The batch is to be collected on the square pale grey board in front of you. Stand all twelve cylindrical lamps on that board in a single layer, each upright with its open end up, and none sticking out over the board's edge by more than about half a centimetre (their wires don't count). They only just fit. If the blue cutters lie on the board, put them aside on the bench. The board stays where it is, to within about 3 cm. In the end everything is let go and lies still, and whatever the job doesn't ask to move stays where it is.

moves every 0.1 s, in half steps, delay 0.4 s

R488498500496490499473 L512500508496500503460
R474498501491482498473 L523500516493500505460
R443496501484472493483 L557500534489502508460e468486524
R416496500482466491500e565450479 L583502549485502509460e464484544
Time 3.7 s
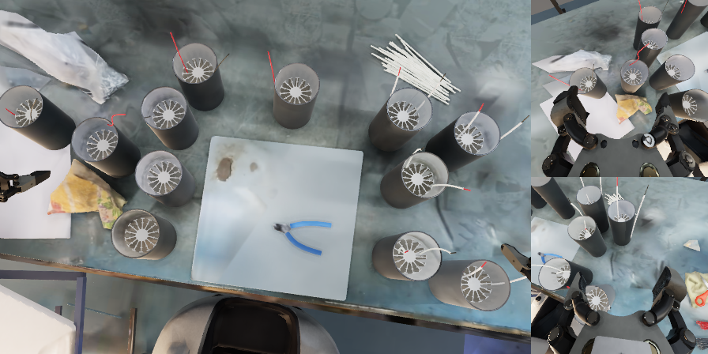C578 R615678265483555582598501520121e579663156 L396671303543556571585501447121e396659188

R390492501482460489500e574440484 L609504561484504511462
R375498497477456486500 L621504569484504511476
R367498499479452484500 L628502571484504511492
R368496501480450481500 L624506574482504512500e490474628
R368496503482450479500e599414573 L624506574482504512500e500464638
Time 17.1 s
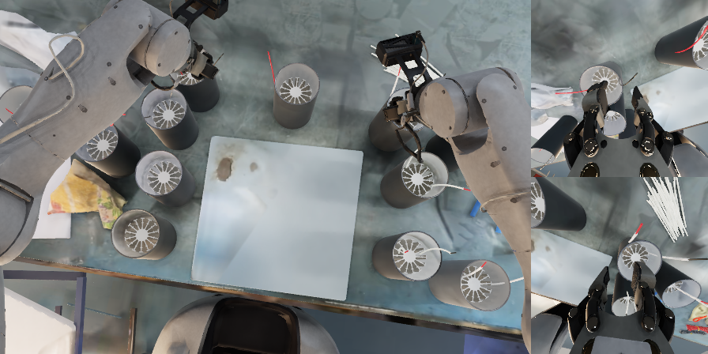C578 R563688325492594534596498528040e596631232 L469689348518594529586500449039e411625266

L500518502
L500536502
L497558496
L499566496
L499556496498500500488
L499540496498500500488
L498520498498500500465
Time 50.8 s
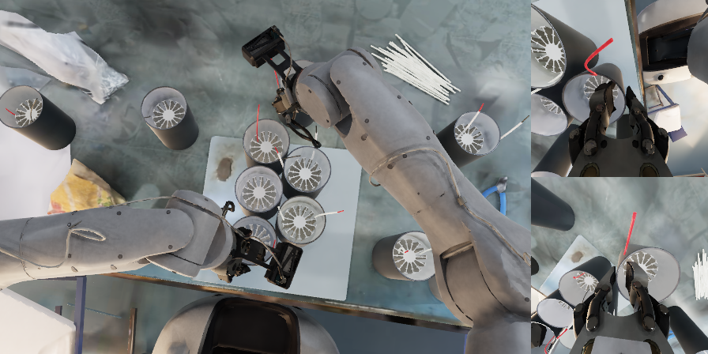C578 R511691333473590534576498565016e571628247 L492701254531594486465498406016e394636251

R576506418500462500490e570512438 L496490501500500502510
R559516424500468500490 L496478499
R530526435500480502490 L496444501
R517532448500492502490 L495418505500496500500
R505528464 L491412526502486500511
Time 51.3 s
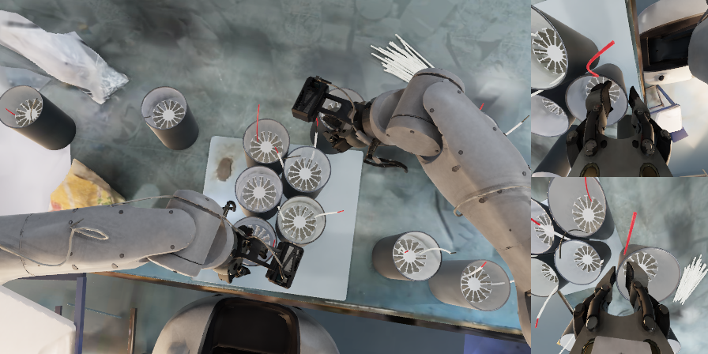C578 R532690314461590520542498591016e594628234 L493700254531594487465498406029e394634253

R502520477 L480422543502476500511e474442513
R499506492 L462444578504468499507e460438502
L446460604504464501500
R498496502 L437482620500456502500
R498496502 L436494624500452502500
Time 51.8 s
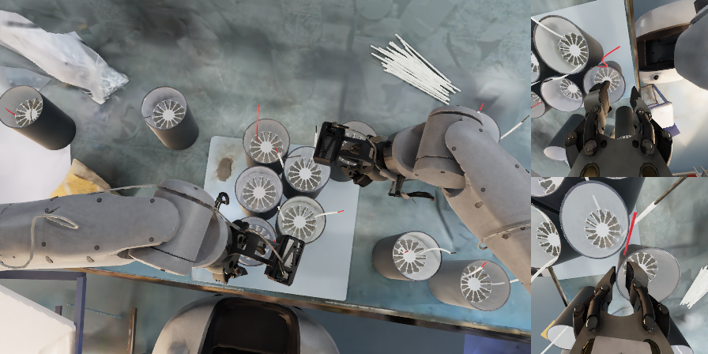C578 R538697301458590514529498596016e602630225 L492684256532594487471497404036e392628255

R498496502 L434502625500448502500
R498496502 L436502622500448502500
R498494502 L435512620500450500500
R498496502 L435520618500450500500
R500496502 L435534610500450502500
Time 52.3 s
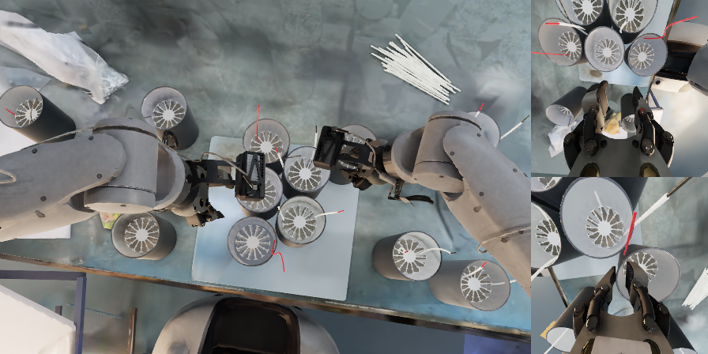C578 R538698300458590514529499596016e603631224 L479677283534594501507498400040e384618253

R500496502 L444544600500452502500
R498496502 L457546575498458502500
R498496502 L464544558498462502500
R498496502 L476534535500470500500
R498496502 L483526517498474500500
